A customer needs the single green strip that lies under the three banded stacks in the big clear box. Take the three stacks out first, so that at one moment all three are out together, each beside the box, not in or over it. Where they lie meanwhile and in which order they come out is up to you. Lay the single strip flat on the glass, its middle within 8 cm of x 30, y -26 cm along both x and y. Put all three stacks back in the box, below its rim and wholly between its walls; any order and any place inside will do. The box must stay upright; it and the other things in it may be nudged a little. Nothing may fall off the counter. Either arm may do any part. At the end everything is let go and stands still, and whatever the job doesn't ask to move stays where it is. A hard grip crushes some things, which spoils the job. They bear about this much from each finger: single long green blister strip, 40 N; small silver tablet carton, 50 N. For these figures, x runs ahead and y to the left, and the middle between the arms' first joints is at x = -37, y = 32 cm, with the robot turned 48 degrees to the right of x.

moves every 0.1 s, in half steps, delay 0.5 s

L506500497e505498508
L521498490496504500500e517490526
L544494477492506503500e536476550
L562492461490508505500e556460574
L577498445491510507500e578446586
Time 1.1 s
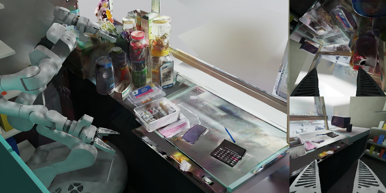C535 R462789566592537490489499401119e307734598 L457712709592539490498530595119e337737738

L583510433493510511500e596434588
L586520418495510513500e612422582
L583534409498508514500e622412571
L574546403502506516500e628408552
L562558405506504515500e628408534
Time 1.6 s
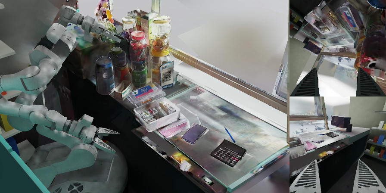C535 R462789566592537490489499401119e307734598 L469713702589542482502537593119e347730749

L549566412507504513500e621414517
L536566426507502511500e605426503
L526560443507500509500e588438492
L516546458507500505500e565454489
L507526475e539472492
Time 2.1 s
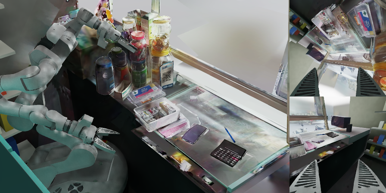C535 R462789566592537490489499401119e307734598 L489723681581553476501540592119e374712764

L503508490e516488496
hold
hold
hold
hold
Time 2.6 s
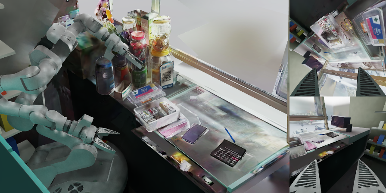C535 R462789566592537490489499401119e307734598 L495737668577560479499535594119e394699764

Le502498500
L502500500e504500500
L504502498e506502499
L506502495498500500500e508504499
L506502495496500502500e510506499
L507502493e510508499
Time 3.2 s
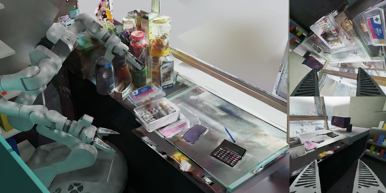C535 R462789566592537490489499401119e307734598 L495737668577560479498535594119e395698764

L507504491494498501500e514510498
L509502491494498501500e514512498
L511502489494500501500e516512498
L513498489494500501500e518512498
L515500486492498501500e522512498
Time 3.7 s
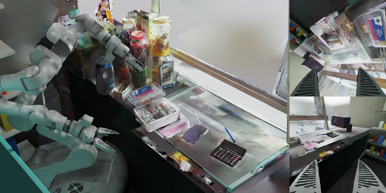C535 R462789566592537490489499401119e307734598 L496740666576562478498537593119e398699764

L516498484492498501500e526510497
L516496484494500501500e526510497
L516494482494500501500e528508497
L518494480494500501500e530508497
L518492480494500501500e532506495
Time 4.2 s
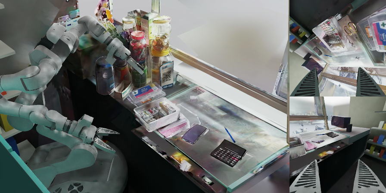C535 R462789566592537490489499401119e307734598 L497744663573563475496541591119e402702763

L518490480494500501500e530504495
L518492478494500501500e532502495
L518490478494500501500e532498495
L518486478496500500500e532496495
L518488478496500500500e533492492
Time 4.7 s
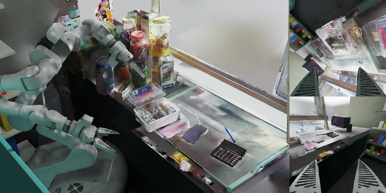C535 R462789566592537490489499401119e307734598 L499747657571565471495545589119e409704762

L520478480496502498500e529488493
L516484480e527488493
L510494481498502502500e531484493
L512486483e531480491
L512484485500500500500e531478491
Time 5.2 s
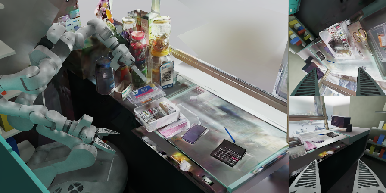C535 R462789566592537490489499401119e307734598 L501750652567567469493548588119e418703761

L510486485e529476491
L513478489500500498500e525472491
L511482493502500500500e519472492
L510488495e519472492
L510484499502498500500e515472492
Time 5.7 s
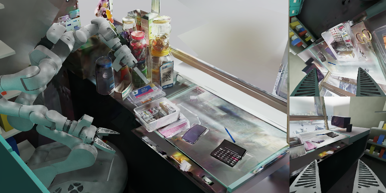C535 R462789566592537490489499401119e307734598 L502752648563570467492548587119e425700759

L508486501e513472493
L508486503502498500500e511474495
L506490503502498500500e511474493
L504492504502496500500e509476493
L507488505502496498500e508476495
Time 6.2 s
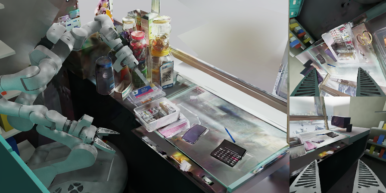C535 R462789566592537490489499401119e307734598 L503753646562572469491546588119e430694757

L507488505504498498500e506480495
L507488505e502482498
L505492508502498500500e502486498
L507490507e500488498
L503496506e502490498
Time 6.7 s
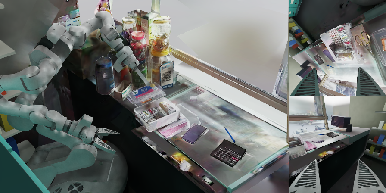C535 R462789566592537490489499401119e307734598 L503753647561574472488544589119e432689756

Le502494498
Le504496498
hold
hold
hold
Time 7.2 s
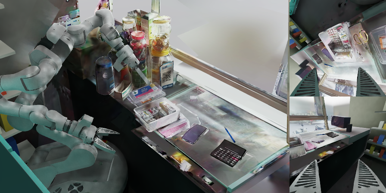C535 R462789566592537490489499401119e307734598 L504752649562574473487543590119e432686755

hold
L500506496500500504500e511498495
L498514486501500510500e525494485
L499524472500500516500e544490475
L497534458498500522500e556484462
L494544448499500528500e567478448
L492546441503500530500e575468433
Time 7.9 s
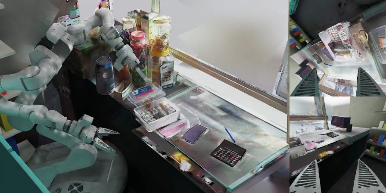C535 R462789566592537490489499401119e307734598 L504752648561575473487543589119e434685754

L489550439507498531500e577460415
L490550441510496533500e574452401
L493548451513492531500e565446390
L498542460519488526500e554442382
L503536470522486520500e541442373
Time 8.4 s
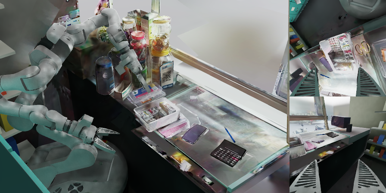C535 R462789566592537490489499401119e307734598 L502763639542587474476538589119e446680744

L510530479522484516500e525442375
L519520486521482510500e509446380
L529508491521482504500e498452388
L532502495518482500500e491460400
L532496497514484496500e487470419
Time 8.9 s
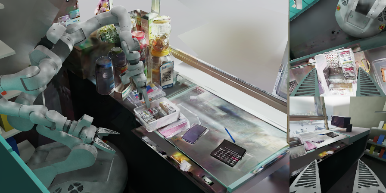C535 R462789566592537490489499401119e307734598 L498778629516598491457515589119e460668716

L526494497510488495500e488478441
L518494496506494495500e490486463
L508496497e496494482
hold
hold
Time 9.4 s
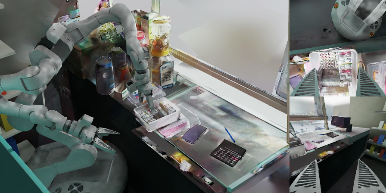C535 R462789566592537490489499401119e307734598 L503781628512599508444500583119e462659695

hold
hold
L496510498504500502500
L493522495507498505500
L487530495509498507500
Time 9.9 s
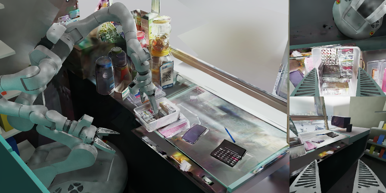C535 R462789566592537490489499401119e307734598 L505780628513599510441500581119e460657687

L485532496509498507500e492500447
L483532496507498505500e488496443
L495518489504502502500
L495522494
L494530501e497506474
L496534502e495504474
L500526496
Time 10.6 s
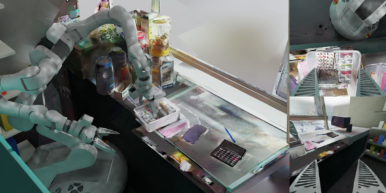C535 R462789566592537490489499401119e307734598 L503787627509598516439492579119e461659680

L498528498
L496528500
L496530500
L498530500498500498500e501506490
L502530498491502493500e501496506
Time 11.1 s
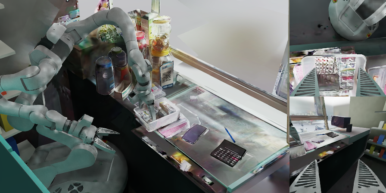C535 R462789566592537490489499401119e307734598 L503793627509598517440491579119e460660673

L499524494487504489500
L496510502491498495486
L497500510498494498486
L495496513500492500478
L491496513500490500486
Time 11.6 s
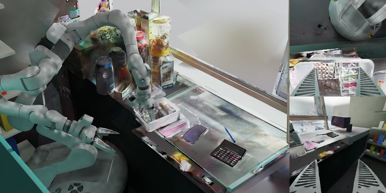C535 R462789566592537490489499401119e307734598 L502800626510598514440495580119e460662673

L491496511500490500478
L491496511500490500486
L491498511500492500479
L491498511500492500487
L493498507500494500476
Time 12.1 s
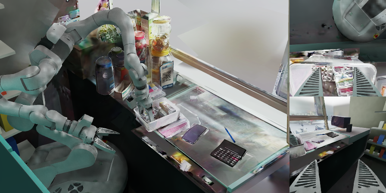C535 R462789566592537490489499401119e307734598 L501801628512599512436499577083e460660676

L496498504498496500483
L498500502498498500486
L498500502500498500486
L498490502500500500486
L498480500
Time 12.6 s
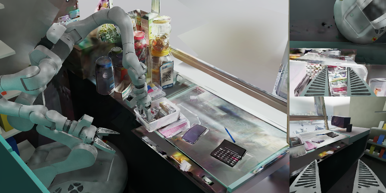C535 R462789566592537490489499401119e307734598 L499801630512599513431499572055e460660677

L498472500
L496470498
L496468498
L496468500
L496468500
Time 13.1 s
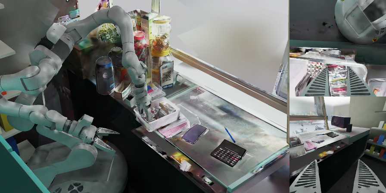C535 R462789566592537490489499401119e307734598 L500799631512599512430500572055e459658678

L496468498
L498480498
L498480500
L496476500
L496470498
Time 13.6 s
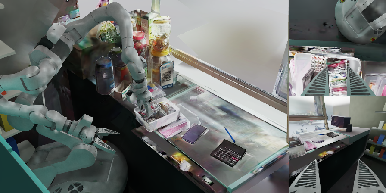C535 R462789566592537490489499401119e307734598 L500792631512599512430500572055e457654680

L496468498
L496468500
L498468500
L498480500
L498492498
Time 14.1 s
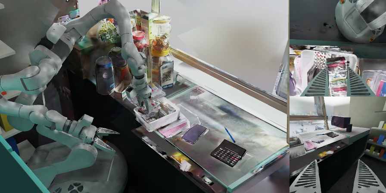C535 R462789566592537490489499401119e307734598 L500785631512599512430500572055e455650681

L496498498
L496498498
hold
hold
hold
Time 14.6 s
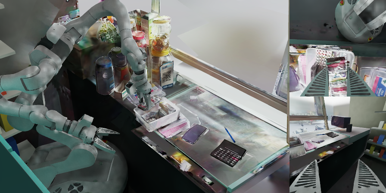C535 R462789566592537490489499401119e307734598 L499780631512599512430500572055e453648683

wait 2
L517498504500498500490e504504504
L563494521496492498490e516514516
L621492555494486497490e528528537
L662494605495480494490e536542554
L674500658501476494490e539552564
L657510704508472495490e536556569
L621520726512472497490e529554563
L579522707514478498490e520546554
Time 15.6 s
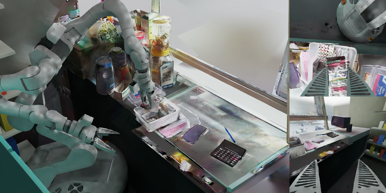C535 R462789566592537490489499401119e307734598 L511779635512599510427502568055e456651687

L541516640510486501490e512530535
L515510563504494502490e505516513
L504504518
L503502506
L503502506
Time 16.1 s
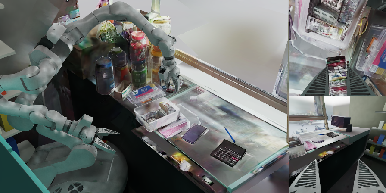C535 R462789566592537490489499401119e307734598 L545780682513597520415501552055e462661699

L503502506
L503502506
L500502504
hold
hold
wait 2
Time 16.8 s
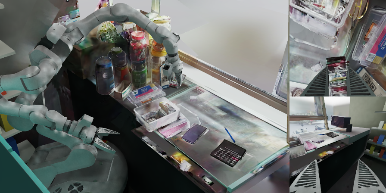C535 R462789566592537490489499401119e307734598 L547781690512597522413500550055e464665703

L500512500494500503490
L502524500489500507490
L502532500485500510490
L496522498491498507490e507512491
L496522498e504502483
L505518491
L505524491
L501530494
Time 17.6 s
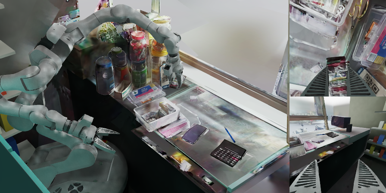C535 R462789566592537490489499401119e307734598 L548784690509598517414499550055e465667703

L502532496
L502532498e504508483
L502530500e504506481
L503526492
L503526492
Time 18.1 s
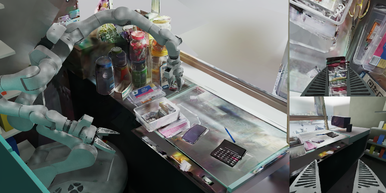C535 R462789566592537490489499401119e307734598 L547791691507599516413499550054e466670701

L500532496
L502532496
L502532498
L502530498
L502530500
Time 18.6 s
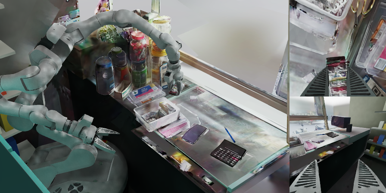C535 R462789566592537490489499401119e307734598 L548799691507598516413499550054e468674699

L504524500
L504518500
L504510498e501502488
L504504498e499496490
L503496490498502498515
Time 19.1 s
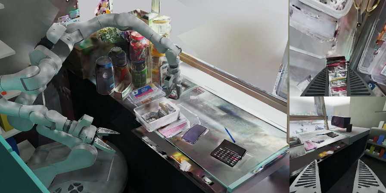C535 R462789566592537490489499401119e307734598 L547805691507599515413499549054e469677698

L503494492498500498515
L501498494498500500513
L504498496
L500500496
L498500496
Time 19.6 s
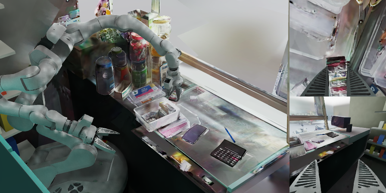C535 R462789566592537490489499401119e307734598 L548808692507598516413498550055e470679696

hold
L498498498500500500509
L498494498500500500509
L500482500500500500525
L502472504500500498521
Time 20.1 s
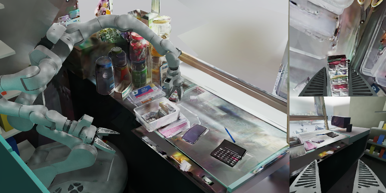C535 R462789566592537490489499401119e307734598 L548808691507599515413499550069e470678696

L502468502500500498512
L504466504
L504466504
L502466502
L500468502
L502480502
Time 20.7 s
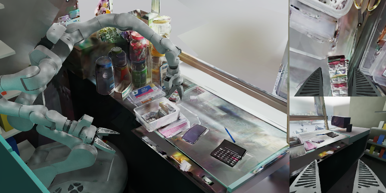C535 R462789566592537490489499401119e307734598 L547804690508599515414499551094e469676697

L502478500500500500526e495486489
L500472500500500500526e495482487
L508462497500500498515
L506464497
L502468502
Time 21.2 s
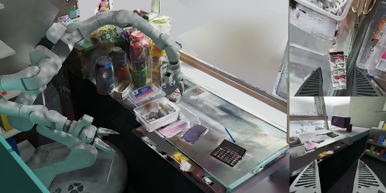C535 R462789566592537490489499401119e307734598 L547797691507599515413499550100e467671697

L502466502
L502478500
L502490498
hold
hold
